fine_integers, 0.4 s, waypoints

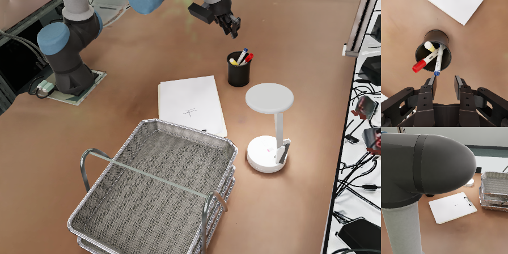R 588 217 202, 18 33 -93, -88 47 0, 30. Camera 884 -623 729, -35 57 -74, 91 41 -10
58831,21717,20206,-14375,24038,2769,2958

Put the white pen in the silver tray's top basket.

63396,26066,17991,-11056,24885,2503,2989
